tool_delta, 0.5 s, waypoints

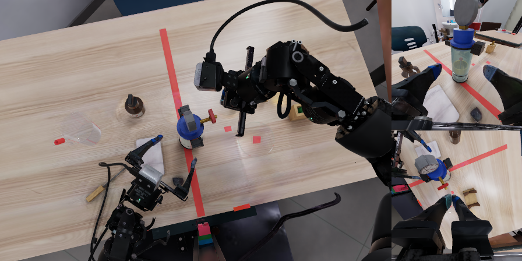R 62 578 187, -34 94 6, 14 -1 99, 0. L -39 681 104, 56 5 83, 83 -1 -56, 89. Camera 779, 1 98 21, 100 -1 0

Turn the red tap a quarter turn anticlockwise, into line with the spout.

R492501517500499501500 L498499531501500501491
